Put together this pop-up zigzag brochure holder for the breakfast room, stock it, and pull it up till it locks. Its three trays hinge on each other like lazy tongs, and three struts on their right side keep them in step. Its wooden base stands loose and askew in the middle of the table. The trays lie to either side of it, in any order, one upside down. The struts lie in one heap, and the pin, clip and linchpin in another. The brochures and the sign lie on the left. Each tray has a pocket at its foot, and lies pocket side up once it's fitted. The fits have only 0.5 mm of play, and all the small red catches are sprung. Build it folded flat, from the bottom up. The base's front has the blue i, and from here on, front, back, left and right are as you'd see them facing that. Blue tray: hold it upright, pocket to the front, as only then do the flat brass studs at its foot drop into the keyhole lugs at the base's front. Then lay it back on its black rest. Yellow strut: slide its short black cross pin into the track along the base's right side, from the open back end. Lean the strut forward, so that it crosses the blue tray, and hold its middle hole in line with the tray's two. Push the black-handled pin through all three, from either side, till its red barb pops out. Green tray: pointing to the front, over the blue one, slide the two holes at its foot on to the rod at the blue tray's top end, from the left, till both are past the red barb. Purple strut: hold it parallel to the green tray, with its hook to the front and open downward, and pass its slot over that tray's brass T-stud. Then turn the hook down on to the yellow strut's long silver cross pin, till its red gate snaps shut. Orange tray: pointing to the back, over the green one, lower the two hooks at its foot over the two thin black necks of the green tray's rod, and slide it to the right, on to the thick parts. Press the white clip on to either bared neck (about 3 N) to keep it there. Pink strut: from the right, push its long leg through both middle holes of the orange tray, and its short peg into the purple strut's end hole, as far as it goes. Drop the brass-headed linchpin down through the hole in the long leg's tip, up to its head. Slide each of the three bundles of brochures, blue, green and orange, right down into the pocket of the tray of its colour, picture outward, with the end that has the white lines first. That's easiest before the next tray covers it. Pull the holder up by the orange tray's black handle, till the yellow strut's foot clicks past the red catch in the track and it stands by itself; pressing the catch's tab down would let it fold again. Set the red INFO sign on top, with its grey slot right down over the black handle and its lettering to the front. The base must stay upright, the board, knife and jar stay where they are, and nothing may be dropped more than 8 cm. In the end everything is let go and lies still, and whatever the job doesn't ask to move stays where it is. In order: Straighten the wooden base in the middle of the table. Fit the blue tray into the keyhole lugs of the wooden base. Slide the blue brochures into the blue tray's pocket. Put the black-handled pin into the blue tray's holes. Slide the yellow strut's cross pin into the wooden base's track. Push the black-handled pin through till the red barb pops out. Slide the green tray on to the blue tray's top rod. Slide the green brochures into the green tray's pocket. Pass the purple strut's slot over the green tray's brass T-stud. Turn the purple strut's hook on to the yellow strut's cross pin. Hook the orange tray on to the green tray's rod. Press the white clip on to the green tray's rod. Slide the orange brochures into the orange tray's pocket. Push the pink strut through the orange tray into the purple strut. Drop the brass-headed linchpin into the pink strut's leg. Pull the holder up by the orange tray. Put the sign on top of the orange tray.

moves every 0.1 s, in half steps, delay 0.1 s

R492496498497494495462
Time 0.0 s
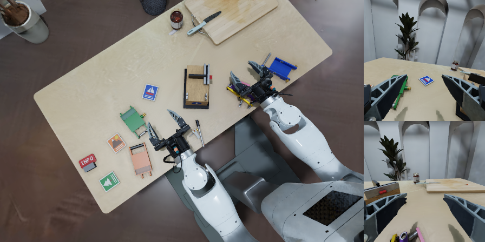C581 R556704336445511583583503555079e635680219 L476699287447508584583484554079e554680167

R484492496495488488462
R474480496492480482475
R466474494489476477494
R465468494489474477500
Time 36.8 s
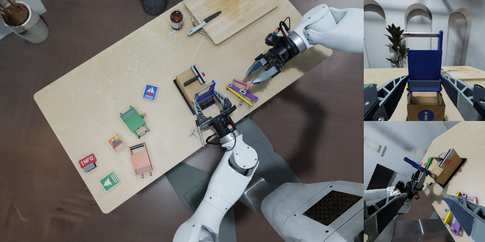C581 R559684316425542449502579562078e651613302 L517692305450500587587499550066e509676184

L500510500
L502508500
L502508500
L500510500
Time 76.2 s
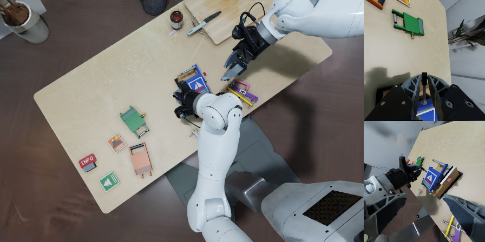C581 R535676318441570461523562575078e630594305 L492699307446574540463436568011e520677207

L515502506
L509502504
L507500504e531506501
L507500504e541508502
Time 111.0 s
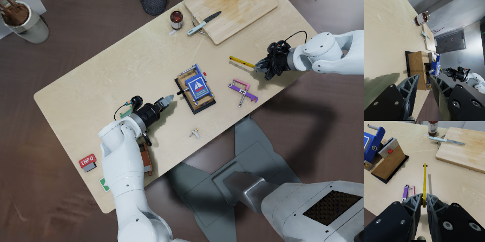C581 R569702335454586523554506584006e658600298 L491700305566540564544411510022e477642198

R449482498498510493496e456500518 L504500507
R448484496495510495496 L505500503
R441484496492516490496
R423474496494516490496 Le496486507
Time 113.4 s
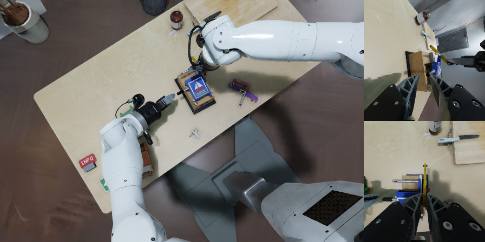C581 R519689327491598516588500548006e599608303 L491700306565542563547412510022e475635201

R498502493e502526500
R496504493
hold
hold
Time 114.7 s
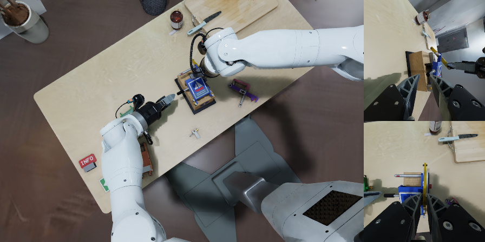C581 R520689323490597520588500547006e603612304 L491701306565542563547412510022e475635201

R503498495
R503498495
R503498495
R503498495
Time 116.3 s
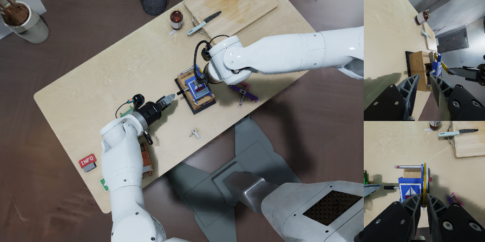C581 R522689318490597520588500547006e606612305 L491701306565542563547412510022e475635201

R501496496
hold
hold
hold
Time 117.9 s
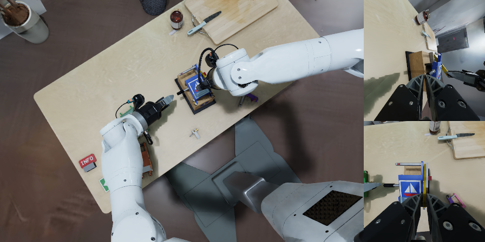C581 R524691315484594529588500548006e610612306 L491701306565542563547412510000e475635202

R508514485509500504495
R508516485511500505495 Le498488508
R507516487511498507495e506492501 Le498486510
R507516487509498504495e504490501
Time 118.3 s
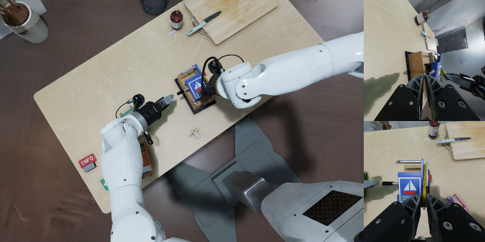C581 R525693313480591537588500547006e611613306 L491701306565542563547412510000e474634202

R506510491506498501495
R506510491506500501495
R507514489507500504495
R506512491506500501495
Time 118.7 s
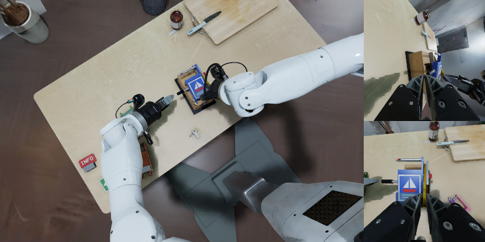C581 R525695312477588542588500547006e612612306 L491701306565542563547412510000e474633202

R503508495
R503504497
R503504497
R503504497
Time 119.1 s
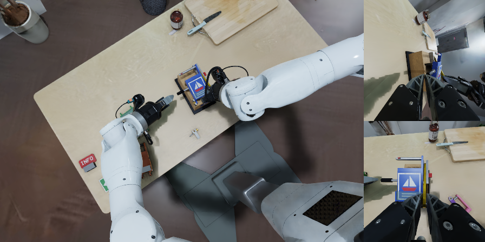C581 R526695311477588543588500547006e612613306 L491701306565542563547412510000e474633202

R502504499
R502504499
R502504499
R502504499
R500504498
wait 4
L504500501
L509500504
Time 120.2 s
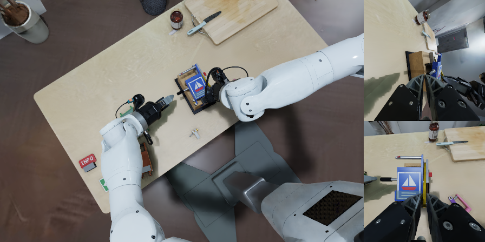C581 R526696311478588543588499547006e611613306 L492700306565542563547412510000e474633202

L511500505
L511500507
L509500506
L507500506
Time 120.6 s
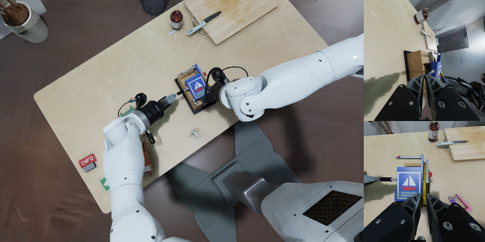C581 R526696311478588542588499547006e611613306 L494700307565542563547412510000e474633203

L507500504
L507500504
L509500504
L509500504e500492508
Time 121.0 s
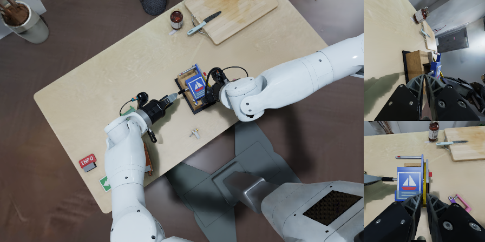C581 R526696311478588542588499547006e611613306 L495700308565542563547412510000e474633203

L509500504e500492510
L507502504
L507500504
L507500504
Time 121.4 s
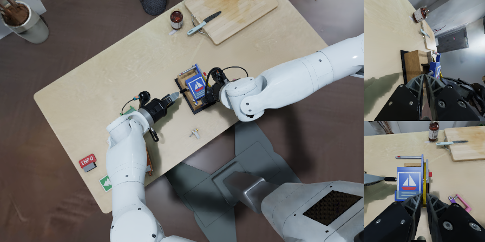C581 R526696311478588542588499547006e611613306 L497700309565542563547412510000e474632204

L507500504
L507500504
L509500504
L509500506
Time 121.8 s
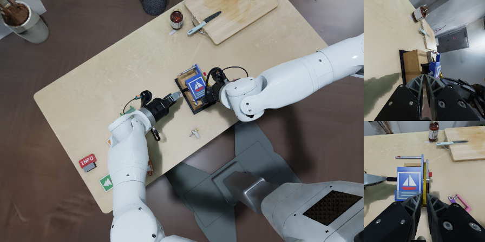C581 R526696311478588542588499547006e611613306 L498701310565542563547412510000e474632204

L507498506
L509498506
L509498504
L509496504
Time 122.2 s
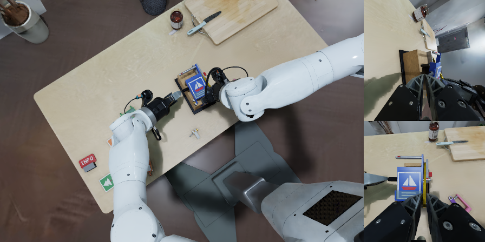C581 R526696311478588542588499547006e611613306 L498701310565542563547413510000e474632204

L510496502
L510496502
L500500500500500500500
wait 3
R500500500500498500514
R500500500500498500509
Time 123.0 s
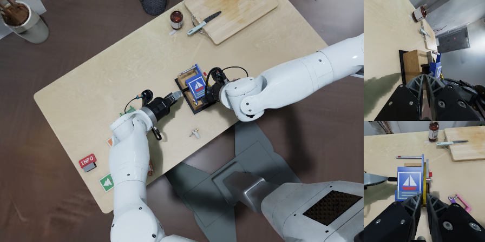C581 R526696311478588542588499548007e611613306 L499701310565543563547413510000e474632204

R500498502502500500506
hold
hold
hold
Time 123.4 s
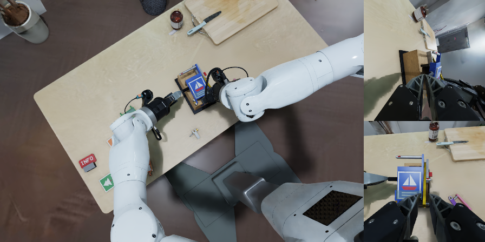C581 R526696311478588543588499548014e612613306 L499701310565542563547413510000e474632204

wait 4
R507478489 L484500490500498502500
R511456478 L466502479499496506500
R511454488501486506500 L452506470497490520500
R510466502503472511500 L451508465496484532500
R517486516503466513500 L456504463496482532500
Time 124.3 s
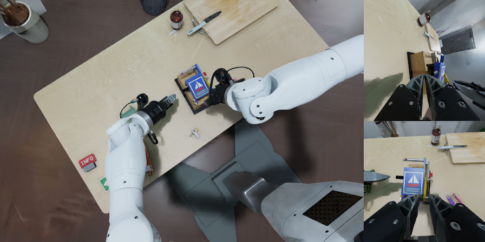C581 R528688310470586542583501556014e618609307 L491702306554551567557420515000e472629197

R514498520503464511500 L458504461496482532500
R517506525503468511500 L460506462494482532500
R513506524503468511500 L462506460494484532500
R515508524503466511500 L460506460496484534500
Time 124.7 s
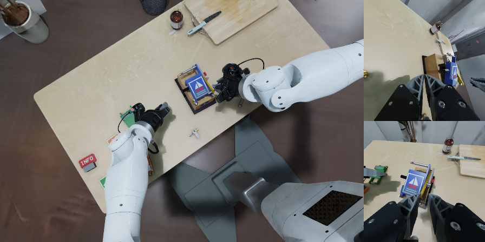C581 R530688314453581534565506576014e632608307 L482704299532564570572436526000e470624185

R512508526505466512500 L460508460496482534500
R514510528504468509500 L462508460494482532500
R512512528504468509500 L462510460494482532500
R511510529505468512500e540514489 L460508460496482532500
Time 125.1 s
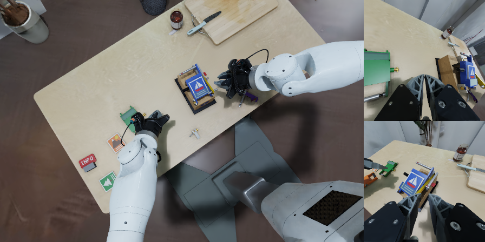C581 R531689318438575522542507591014e642609305 L473705291505571571581456538000e470621176

R514512528503468511500e533516490 L463510458494482532500
R514514528502468511500 L463514458494482532500
R511512531503468511500 L464514461494482534500
R513514532504468509500 L463516458493482531500
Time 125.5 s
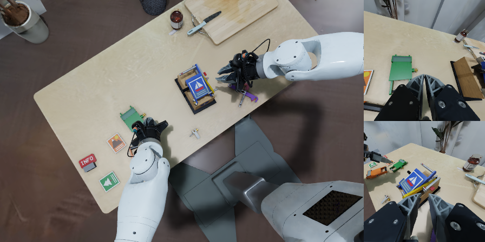C581 R532691322428569507516507598014e647611304 L464707284478571567584478550000e470621173

R511514529504472509500 L468514463495484528500
R509510521502482507500 L479512474496490517500
R508510516503482505500 L484514480496492516500
R506508516504476507500 L479510483498490518500
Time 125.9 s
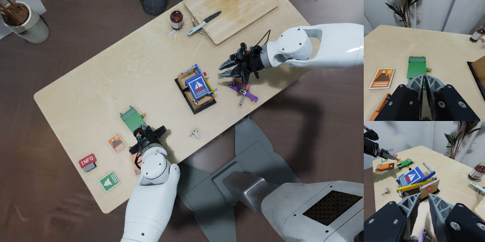C581 R534692326424564495498505600014e646612304 L458708279461567563581493558000e470622173

R506510520502480507500 L488514483497492514500
R506510516501486504500 L491514494497496505500
R503508511501490502500 L491514502
R504506509501490502500 L487512503499498504500
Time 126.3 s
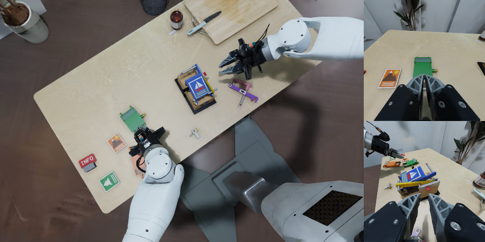C581 R535693329422562488487503599014e644613305 L456710278455565561579498561000e470623174

R502506507501490502500 L487512503
R502506507501492502500 L490512500
R503506505501490504500e494516501 L492508498
R504506507501488504500 L497506497
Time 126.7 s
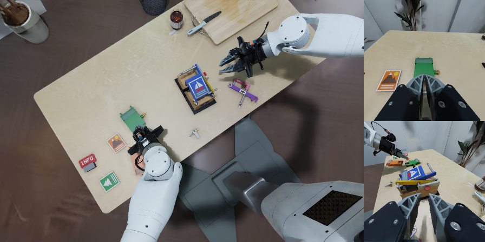C581 R535694330422560482478501598014e642614305 L454712279454565561579499561000e470624176

R502502509500494502500 L499504496
R499500504 L499502496
L497502495
L499502496
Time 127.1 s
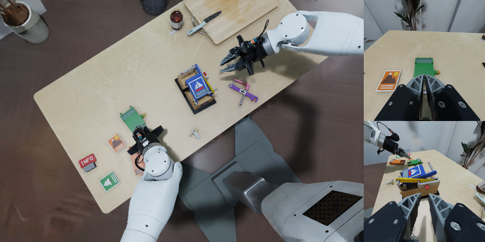C581 R536694331422559480476501597014e641615305 L454712278454565560579499561000e470624176

L499502498
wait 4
L498500500500500500540
L498500500500500500540
L500500500500500500540
L500500500500500500540
L500500500500500500535
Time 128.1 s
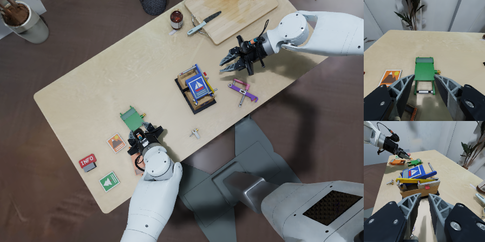C581 R536694331422559480476501597014e641615305 L454712278454565560579499561050e470624176

L500500500500500500521
L500500500500500500507
hold
hold
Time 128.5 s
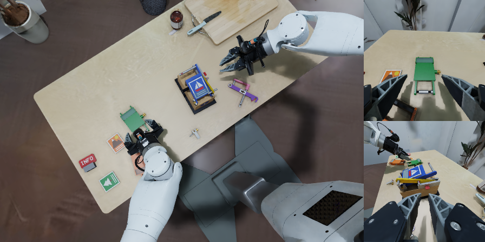C581 R536694331422559480476501597014e641615305 L454712278454565560579499561078e470624177

hold
L491512510
L484524523
L480532530
L480530530
L481526526
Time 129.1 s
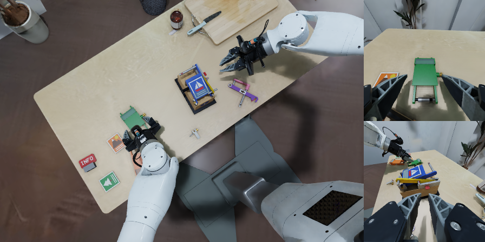C581 R536694331422559480475501597014e641615305 L451717282454565560579499561078e470626181

L487518521
L489516518
L492512517
L494510515
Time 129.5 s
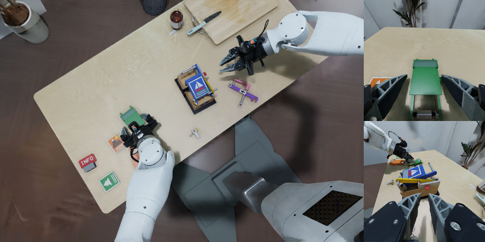C581 R536694331422559480475501597014e641615305 L448721286454565560579500561078e471629186

L495508513
L496506509
L496508509
L495508511
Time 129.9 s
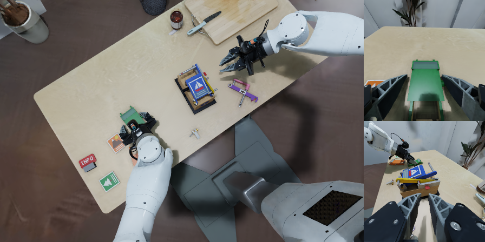C581 R536694331422559480476501597014e641615305 L446723288453565560579500562078e471630188

L497506512
L501502506
L503500505
L501500502
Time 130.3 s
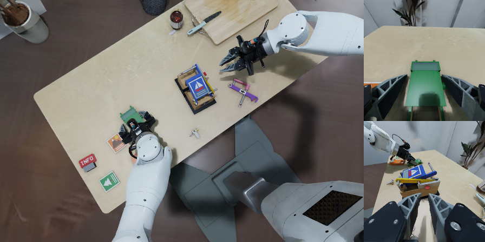C581 R536694331422559480475501597014e641615305 L446724289453565560579500562078e471631189

hold
L501500502500500500460
L501498502500500500460
L501500502500500500460
L500500502500500500460
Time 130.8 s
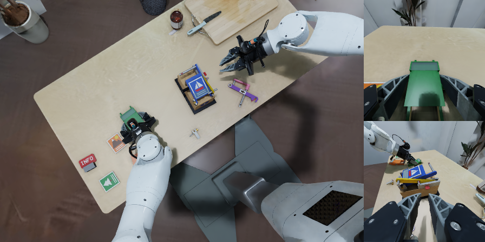C581 R536694331422559480475501597014e641615305 L446724289454565560579500561066e471631189

L500500500500500500460
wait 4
L500474500
L500448500
L526424519495504495490
